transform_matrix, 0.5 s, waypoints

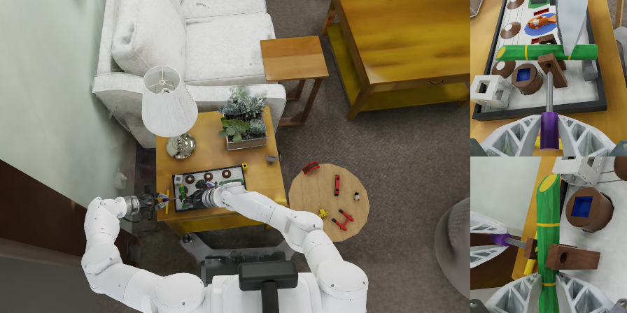R 407 261 63, 15 74 -65, 26 -67 -70, 15. L 425 349 71, 29 -64 -71, -95 -8 -32, 14. Camera 17 59 1433, 40 -2 -92, -7 -100 -1
right matrix: 0.953 0.260 0.155 0.407 0.062 -0.667 0.742 0.261 0.297 -0.698 -0.652 0.063; gripper: 0.015
left matrix: -0.147 -0.946 0.291 0.425 -0.766 -0.078 -0.639 0.349 0.626 -0.316 -0.713 0.071; gripper: 0.014

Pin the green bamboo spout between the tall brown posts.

right matrix: 0.953 0.261 0.155 0.407 0.062 -0.668 0.742 0.262 0.297 -0.697 -0.652 0.063; gripper: 0.000
left matrix: -0.138 -0.946 0.293 0.426 -0.771 -0.083 -0.632 0.347 0.622 -0.313 -0.718 0.074; gripper: 0.000
